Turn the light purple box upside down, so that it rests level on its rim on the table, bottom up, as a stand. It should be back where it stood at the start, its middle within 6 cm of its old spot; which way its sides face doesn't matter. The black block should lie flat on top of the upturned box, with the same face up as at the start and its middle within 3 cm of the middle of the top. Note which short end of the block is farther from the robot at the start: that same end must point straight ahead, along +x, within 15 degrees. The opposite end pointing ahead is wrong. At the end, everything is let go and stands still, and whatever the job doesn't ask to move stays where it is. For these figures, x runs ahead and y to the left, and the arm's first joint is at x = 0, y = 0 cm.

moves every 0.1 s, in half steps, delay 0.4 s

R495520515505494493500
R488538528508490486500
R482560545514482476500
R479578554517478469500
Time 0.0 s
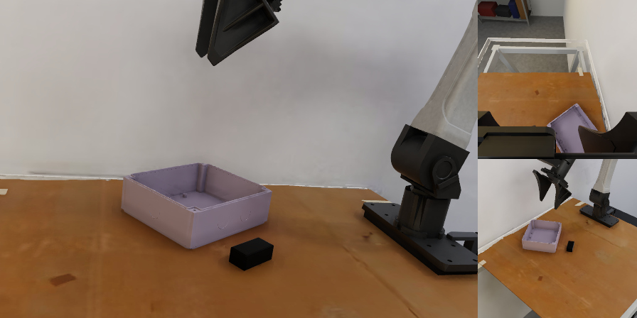C516 R494511377429568480470498596073

R488572542515476470500
R494572541516472468500
R495568542516468465500
R495554535513474471500
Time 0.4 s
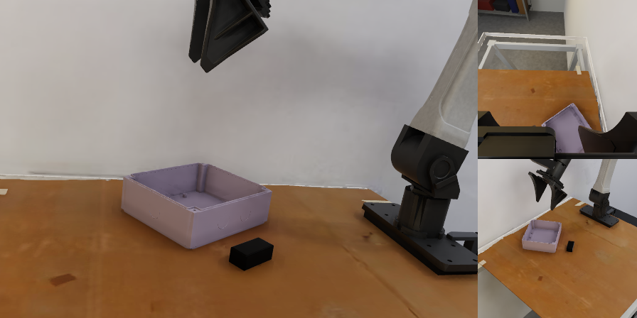C516 R490516383434573481467496594073

R498562540516472468500
R505568544517470462500
R499572549520468458500
R499578554520468456500
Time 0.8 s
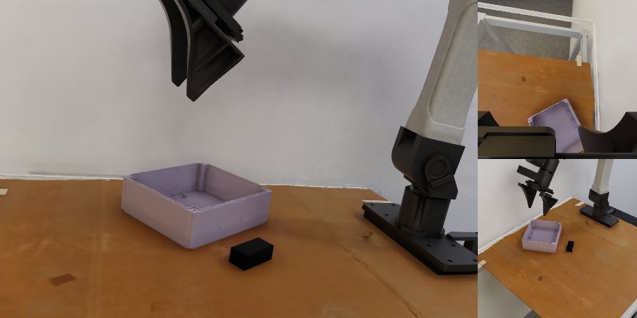C516 R486525390446582480457493590073

R508576549521466453500
R512568544522466455500
R516550535516474465500
R521546532517478467500
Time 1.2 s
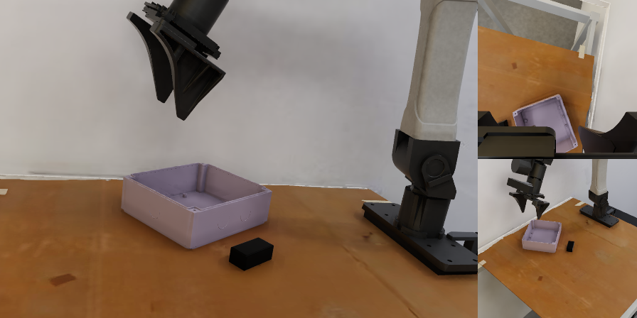C516 R483533397461590482445493583073

R523542531516480468500
R517542529516482468500
R517538525513486471500
R521534520513486474500
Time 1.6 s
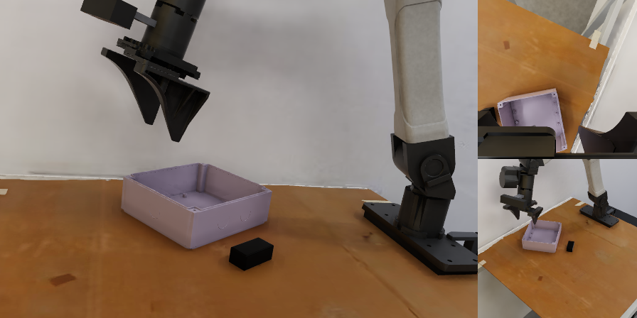C516 R482541401478596484434497575073

R522530517513488474500
R520530514513486474500
R517534513513486474500
R519536512513486474500
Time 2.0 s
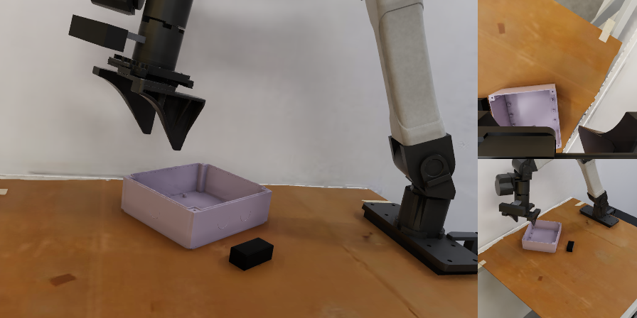C516 R482545403488599488428499570073

R519530509510488478500
R519522505508492482500
R518516503505494485500
R515514503505494488500
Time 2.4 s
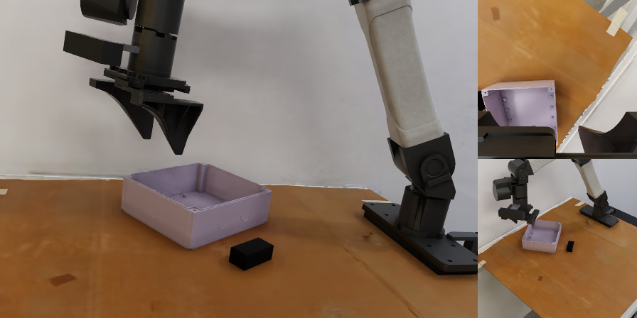C516 R482547406495600492425502567073

R513516502505496488500
R513516502505496488500
R512514500503496489500
R509510499502498492500
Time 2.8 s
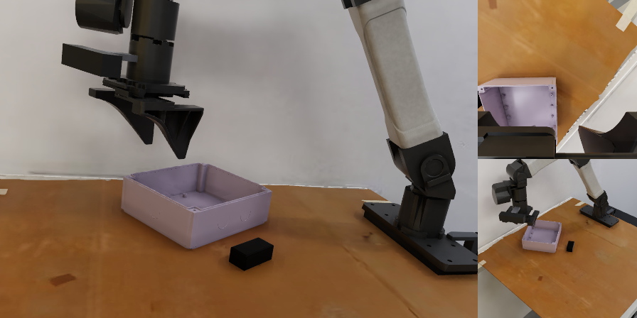C516 R483548406498600494424503565073

R505502501
hold
hold
hold
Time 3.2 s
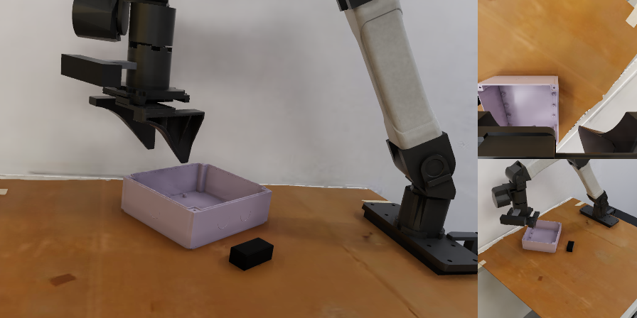C516 R484550406503600495423506564073

hold
hold
R500522504499500503460
R503538505499500503460
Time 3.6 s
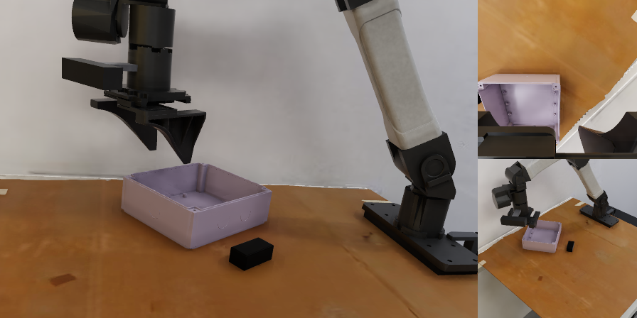C516 R485550406504600496423506564073

R505552509498500501471
R504538507498500501492
R496532505500500504511
R495534503
R499538503
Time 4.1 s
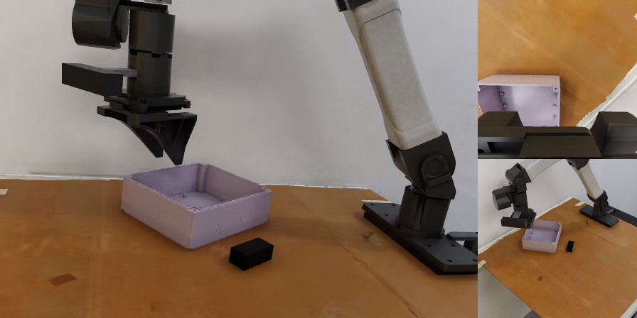C516 R486554406505600496423507563020

R502536503
R500532504
R500532504
R502532503
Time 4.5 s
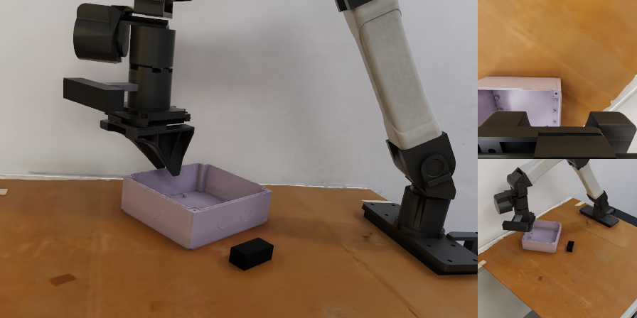C516 R485557406504600496422505563030

R504532502
R505526504
R505518504
R505514504
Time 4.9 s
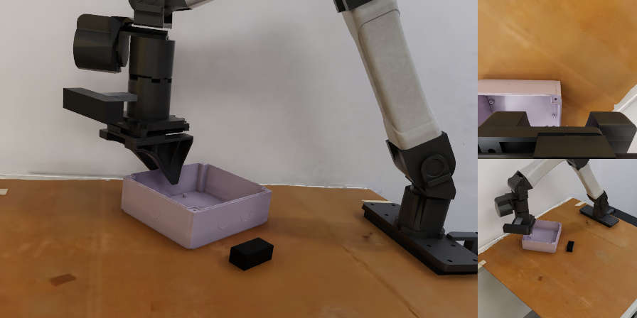C516 R485560406503600496422505563030

R506512503
R506512503
R506512503
R506510503
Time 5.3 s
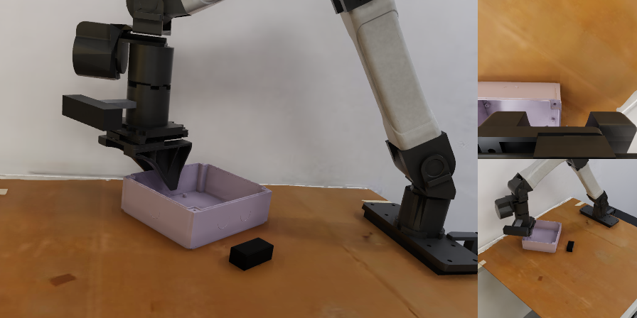C516 R485562406503600496422505563030

R502506503
R501504502
hold
hold
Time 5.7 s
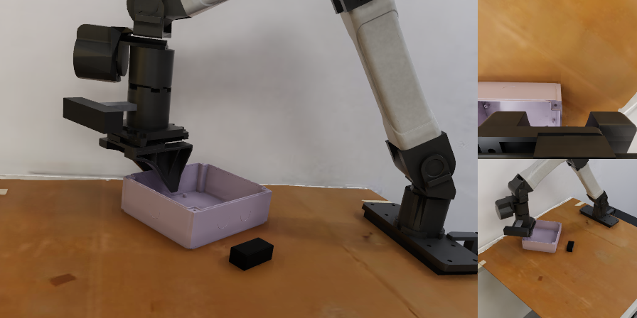C516 R485563406503600496422505563030

hold
hold
R501500502499500498470
R501500502499500498470
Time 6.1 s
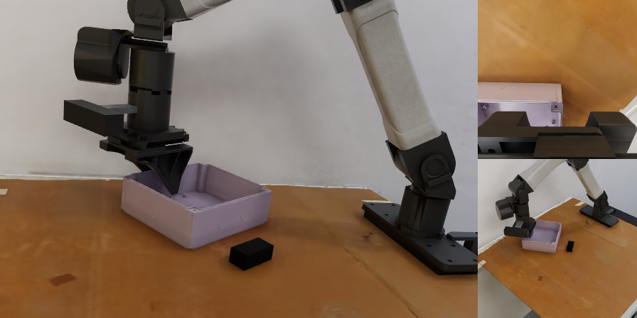C516 R485563406503600496422505563030

R501500502499500498482
hold
hold
hold
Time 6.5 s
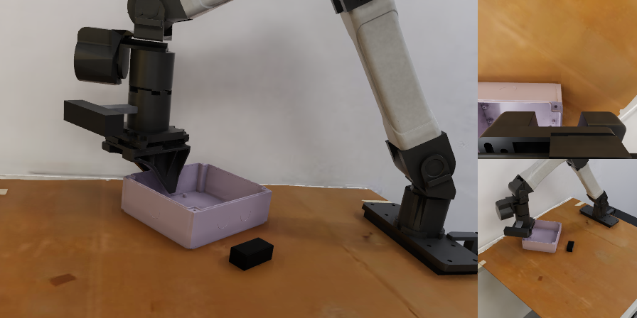C516 R485564407503600496422505563002

R500468500508500509499
R500436500516500519499
R498406501527498530499
R493376504534498543499
R484368496537492550499
R476378491534486554499
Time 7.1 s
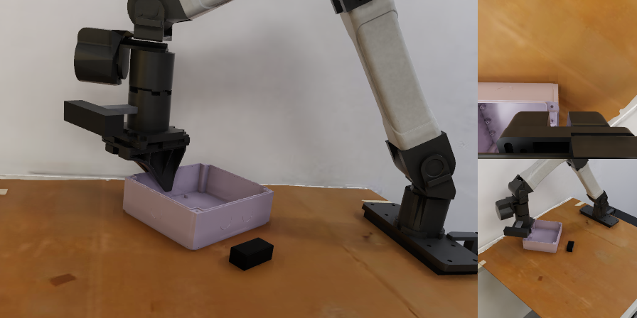C516 R486563407503600497422504563002

R476400491532482551499
R476418491531478549499
R472426491528472548499
R468426489526468552499
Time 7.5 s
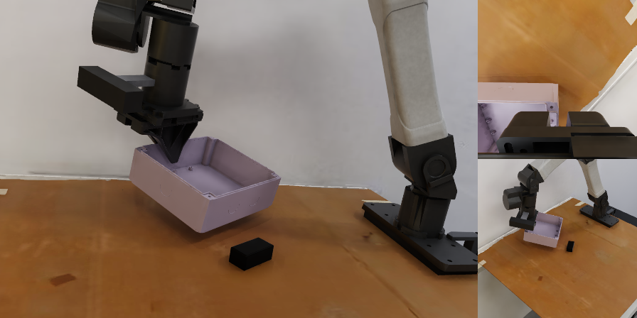C516 R486549407485598512420481557002

R461422486522464554499
R457418481522462557499
R452418477517460557499
R453420474516460558499
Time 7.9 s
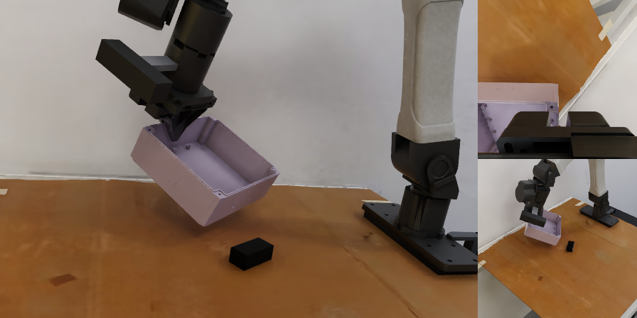C516 R486543406468592521418461543002

R454418473512460560499
R456416472510460561499
R456414468507460563499
R455412464503458565499
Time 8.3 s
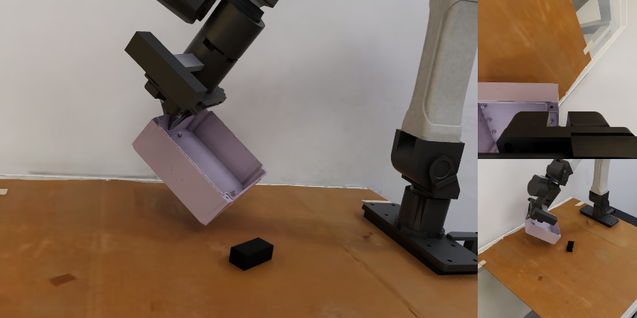C516 R483539404448583520421444524002

R457410463500458567499
R459408462499460570499
R462404462499462573499
R463400468497464574499
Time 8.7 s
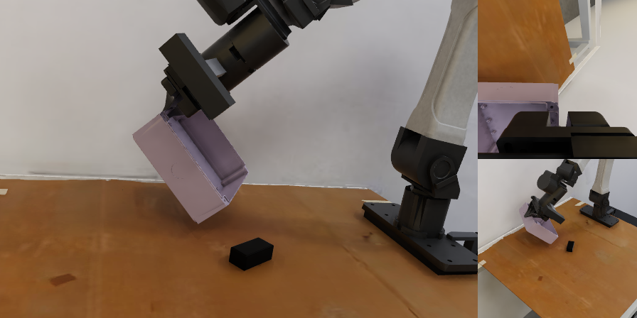C516 R481536403430570513430429507002

R467398471496466576499
R469392472494468580499
R473392470493470583499
R476394470492472581499
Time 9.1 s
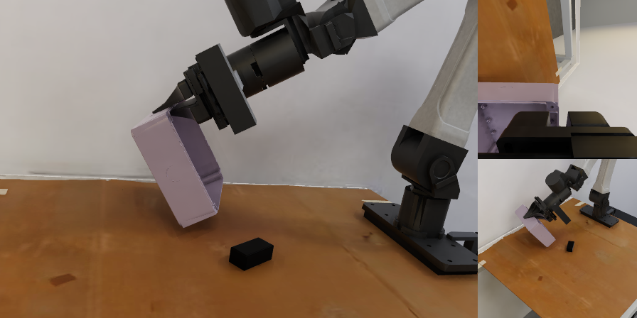C516 R479535399416554499446416496002

R479404473493478578499
R486406476492482574499
R489420481493488567499
R491434484493490560499
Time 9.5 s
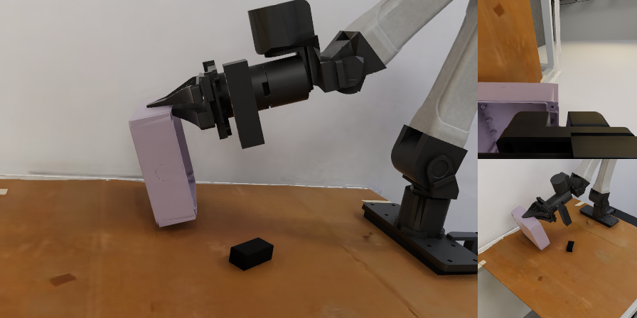C516 R476533398406533488468406493002

R497436488494494550499
R501448490497494534498
R504462491497494523498
R503472489497494515498
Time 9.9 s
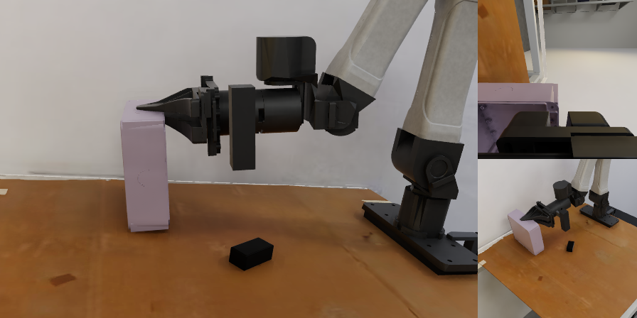C516 R472534396403514483487401495002

R502478492498496513498
R504478491499496510498
R502484492500496507498
R502492492499496505498
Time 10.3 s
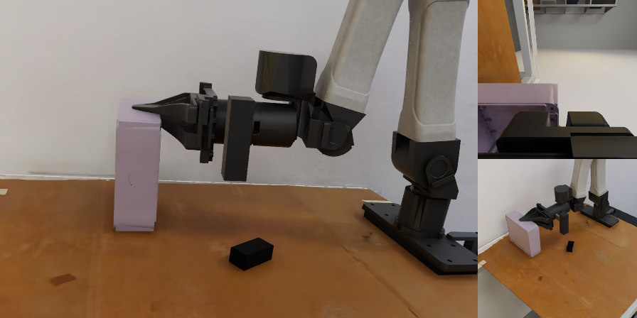C516 R472533396402507482494400495002

R502496492499496503498
R502502492
R502506492499496498498
R502506492
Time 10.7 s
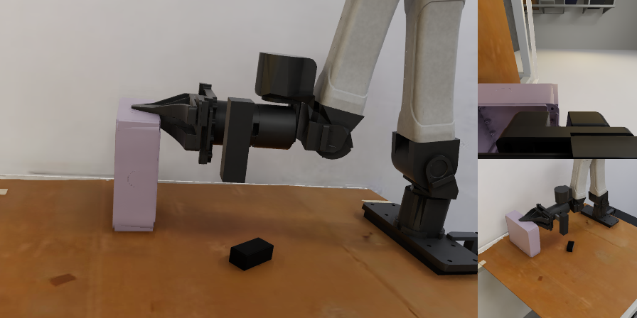C516 R472533396402506482495400495002

R502506492
R502506492
R502506492
R502506492
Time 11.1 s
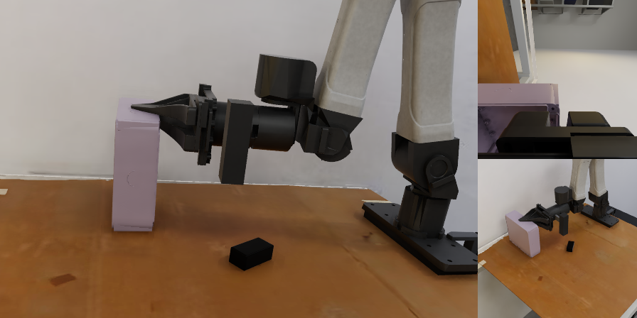C516 R471533396402505482496400495002

R502506492
R502506492
R502506492
R502506492
R503506494
R502506496
R502504496
R502504496
R502506496
R502506499
R500506500
R500506500
R502504499
R502504499
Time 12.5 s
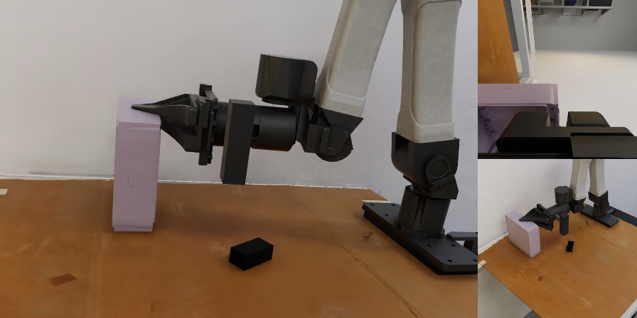C516 R472533395402505481496400495002

R500506500
R500504500
R500504500
R500504500
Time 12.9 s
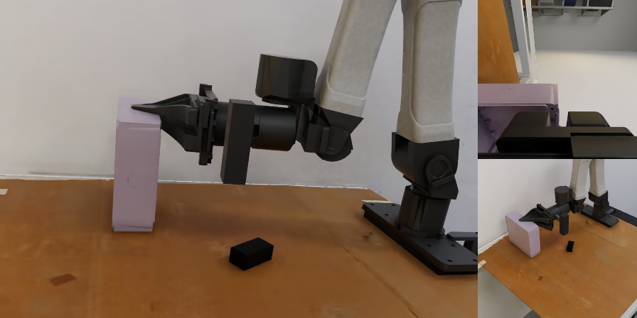C516 R472533395402505481496400495002

R500504500
R500504500
R497504499501500490540
R492502498503500482540
R486500496504500472540
R478478499506500475540
R468464498508500474526
R467468499511498471518
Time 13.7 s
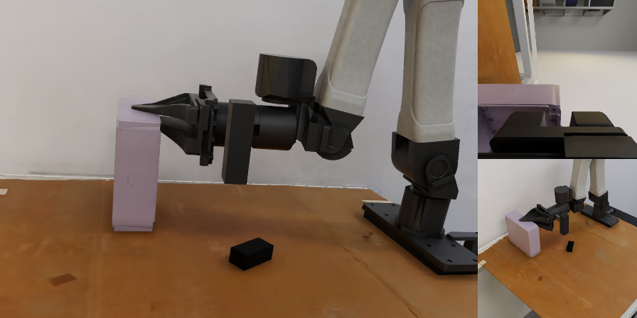C516 R472537395403513480488401495029

R470482501514498464500
R476492503516496460500
R481498504518494459500
R484496505520494458500
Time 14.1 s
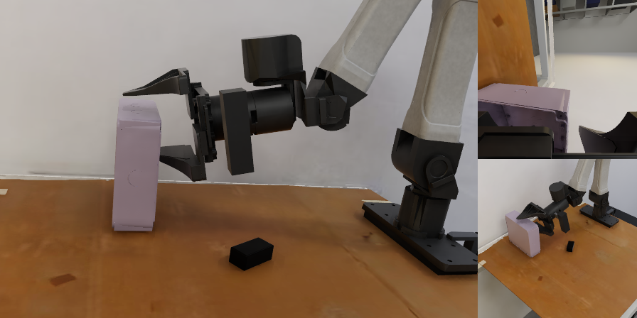C516 R470537394408532478469405493075

R485492506521492460500
R487494510522492462500
R490504511522492459500
R495514515523494456500
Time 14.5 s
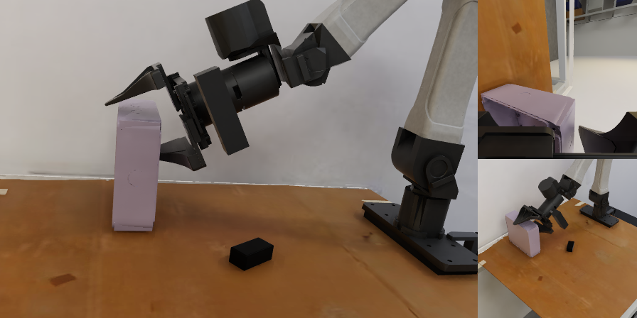C516 R470542392421557476445418488075

R504506519521494465500
R509494520521496472500
R527482526517496493500
R534474531513498506500
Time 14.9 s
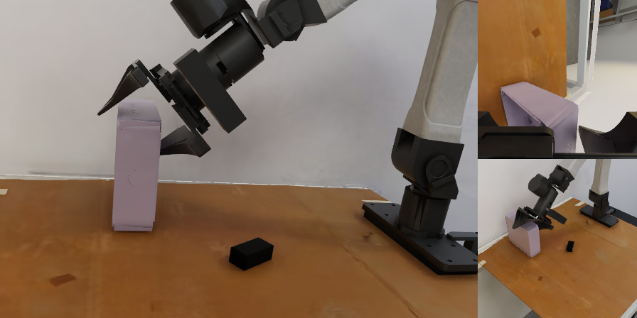C516 R471544392440577478425436481075

R546474535509498520500
R553474539506500526500
R542474536501500534500
R520458530500500547500
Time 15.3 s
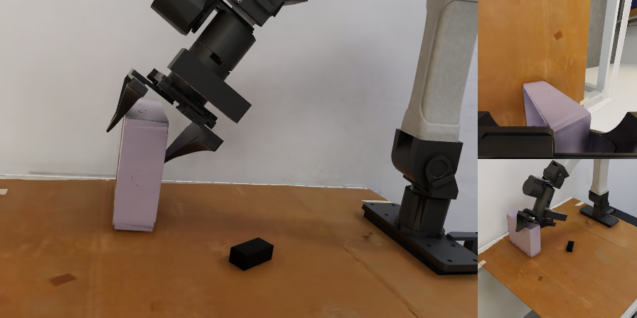C516 R477545393452585479418448476075

R495442524498500564500
R483434522497498578500
R478446522497498578500
R479456524498498575500
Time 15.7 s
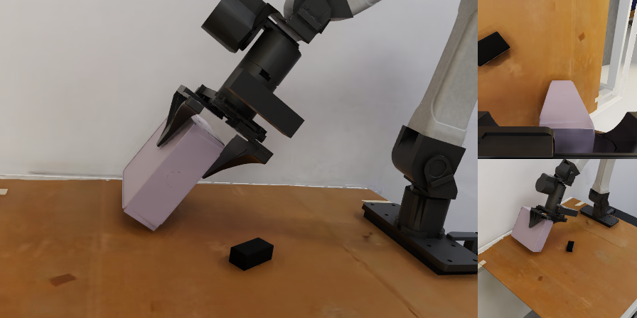C516 R495551397453586479416449479075

R471460522501498569500
R469464523505498564500
R468470521507500552500
R473478521510500541500
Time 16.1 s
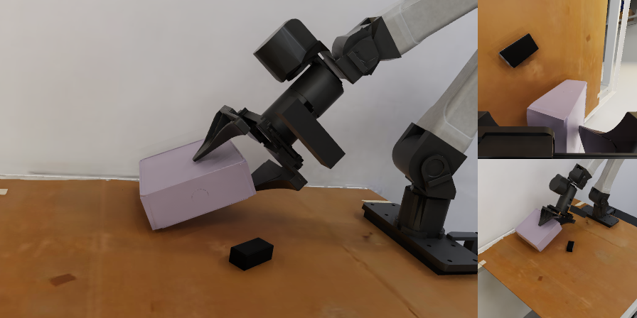C516 R504556399439575474426435483075

R480476521510502529500
R500500500500500500500
hold
hold
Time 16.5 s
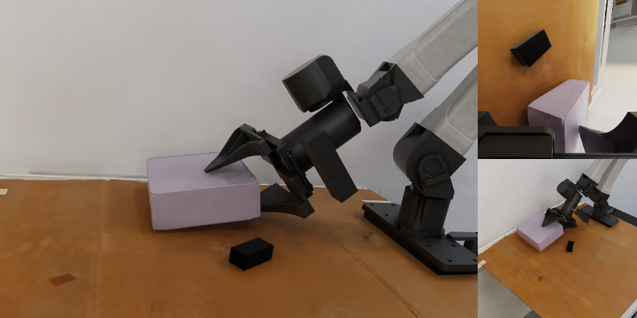C516 R505560400428564472438423484074

R499500505
R499500505
R499500505
R500500504
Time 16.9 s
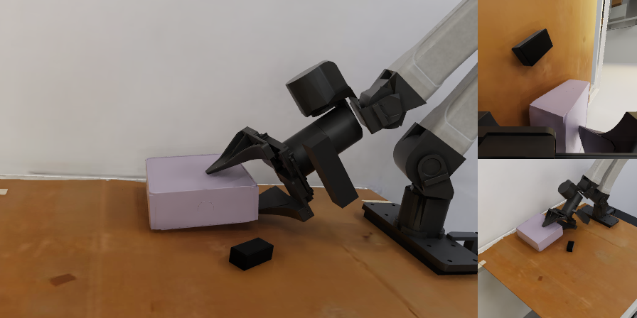C516 R505560400428563471439422484073

R499498503
R499498503
R499500505
R509496507506502499500
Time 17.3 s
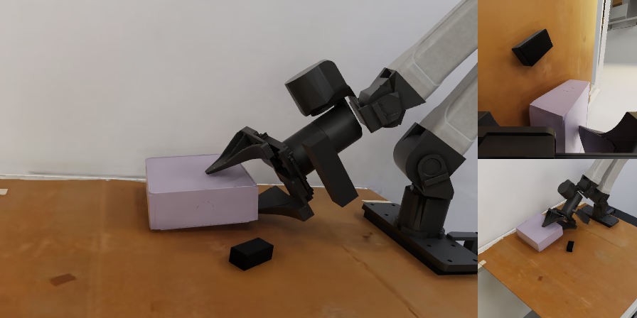C516 R505560400428563471438423484073

R514492508511502496500
R525492511513504495500
R526492513515502494500
R528490516516502495500
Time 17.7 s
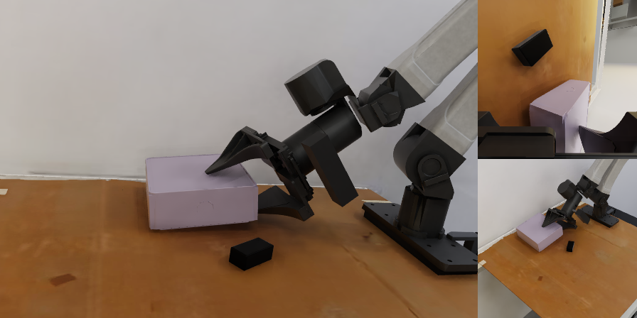C516 R505560400429564471438423484073

R526490517518502494500
R518478515519500484500
R508466514520500474500
R494440510521498472500
